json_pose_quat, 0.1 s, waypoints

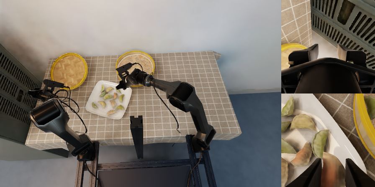R 359 96 94, 33 36 -87, 54 -83 -13, 23. L 319 572 148, 59 69 -41, -17 60 78, 42. Camera -167 14 936, 48 -2 -88, -6 -100 -1
{"right": {"position": [0.359, 0.096, 0.094], "rotation": [0.131, -0.932, -0.260, -0.215], "gripper": 0.023}, "left": {"position": [0.319, 0.572, 0.148], "rotation": [0.318, 0.068, 0.836, 0.441], "gripper": 0.042}}

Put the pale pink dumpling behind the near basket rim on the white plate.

{"right": {"position": [0.354, 0.102, 0.059], "rotation": [0.124, -0.938, -0.230, -0.229], "gripper": 0.017}, "left": {"position": [0.318, 0.573, 0.149], "rotation": [0.319, 0.074, 0.837, 0.438], "gripper": 0.041}}
